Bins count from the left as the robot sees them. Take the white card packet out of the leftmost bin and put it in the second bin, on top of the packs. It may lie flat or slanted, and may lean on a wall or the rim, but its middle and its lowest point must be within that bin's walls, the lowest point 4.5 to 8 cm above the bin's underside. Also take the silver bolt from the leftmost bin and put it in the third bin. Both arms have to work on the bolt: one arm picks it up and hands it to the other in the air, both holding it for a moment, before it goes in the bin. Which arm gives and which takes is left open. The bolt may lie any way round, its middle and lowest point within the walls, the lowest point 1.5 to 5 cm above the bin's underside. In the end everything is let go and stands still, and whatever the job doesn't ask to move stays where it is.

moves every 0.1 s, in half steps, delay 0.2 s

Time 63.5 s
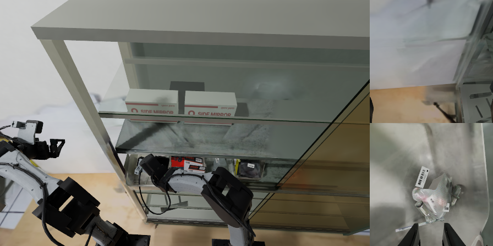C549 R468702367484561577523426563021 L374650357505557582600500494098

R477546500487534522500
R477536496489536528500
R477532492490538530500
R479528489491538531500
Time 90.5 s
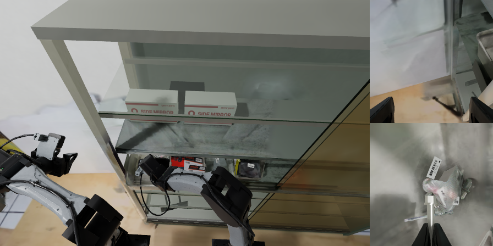C549 R470704364487566574517428568006 L397649342512558580596513477059

R485464472501486504500 L598504460505524509488
R486468473501488504500 L598506465505524507488
R486468473501488504500 L601506468505524507493
R487466471500488506500 L604506471507528506500
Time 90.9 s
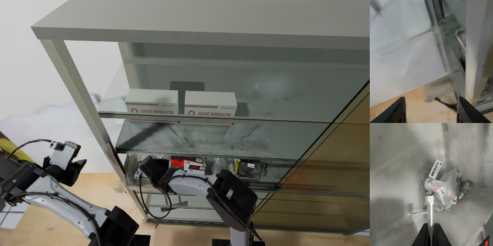C549 R469701360484567573513428568006 L409649336514558580593521469043

R487462466500486506500 L606506474508530505500
R488460468500486506500 L599506479508530505500
R491448459498482507500 L596504487512534508500
R495438448497478510500 L594498494516538513500
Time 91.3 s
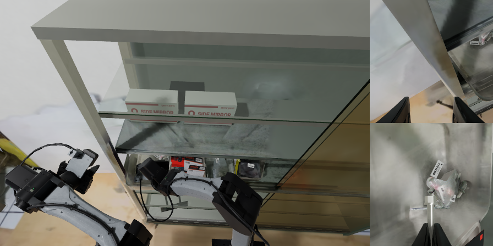C549 R469698356482567572509428569006 L424650331519557580585530458037

R505426440499476513500 L585496497516538509500
R510418438498474516500 L570496499512534504500
R512422442498474518500 L554498501511528500500
R519426448499472520500 L551498500509528501500
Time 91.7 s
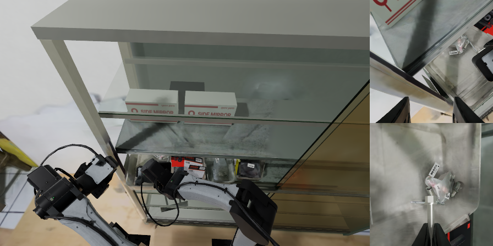C549 R471691350475566570506428570006 L438650329529554579574540445037

R526432449500472522500 L549498498509526501500
R530432454498472522500 L549496498509526501500
R532430455501470525500 L547498499509526501500
R537430456503468529500 L546498497509528501500
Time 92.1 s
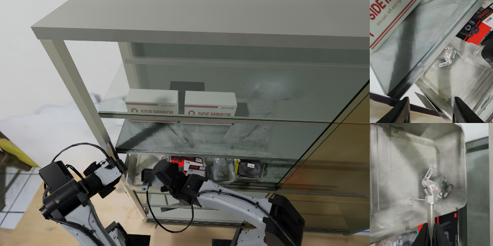C549 R476678341460563567505429570006 L447649329541552575561546435037

R532442455504468526500 L538500498507524502500
R531444452504466528500 L540500498508526503500
R529442448505464530500 L546500497510528505500
R521454453504468526500 L538500498508524503500
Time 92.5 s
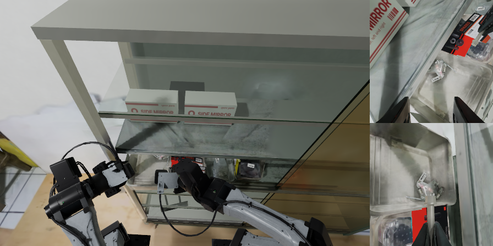C549 R485668336446555563507428569006 L455649328552549570548550428037

R522450446507466529500 L538500498508524505500
R525452441510464532500 L539500500510526505500
R519462450508468527500 L532502500508520505500
R521454453511472528500 L536500499510522505500
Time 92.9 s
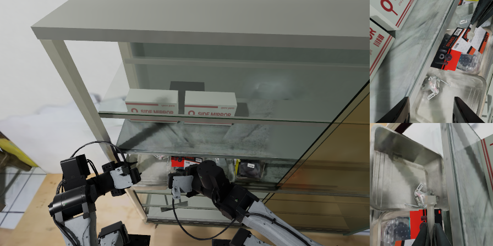C549 R493661330433546558509427568006 L463649326563547562534555424037

R521454455513476527500 L542498499513526506500
R512466470508482521500 L556506500511534506500
R493472481506484515500 L560510507509534507500
R482470488506486510500 L559510509509532507500
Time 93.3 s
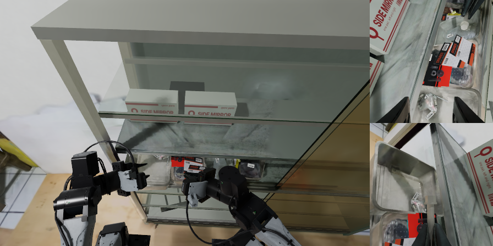C549 R499656325424535555513425565006 L469649325571546554521559422037

R483476494505488509500 L554508511508526505500
R487472494505490509500 L541506512510518505500
R488472496507492508500 L533504507510514503500
R488472496507492508500 L527506504508510503500
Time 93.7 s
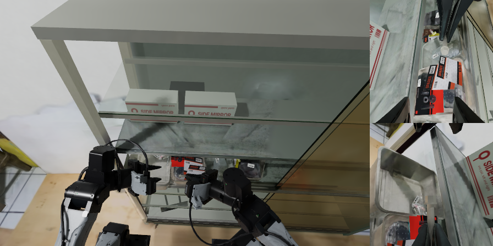C549 R500656323421532553513426565006 L481650322581546536498563423036

R489472498507494508500 L525508503505508502500
R490472497507494508500 L521508505503506503500
R490472497507494508500 L516508507501504502500
R490472497507494508500 L512506508501502502500
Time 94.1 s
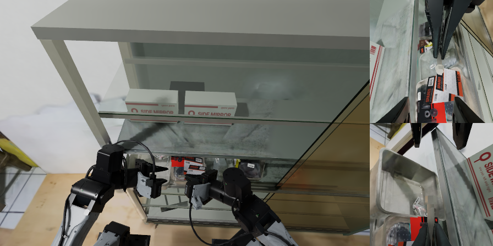C549 R500656322421532552513426566006 L486650321584545530490567426036

R490472497507494508500 L507502506
R490472497507494508500 L501496502502500499500
R490472497507494508500 L497492499
R490470497507494508500 L498492501
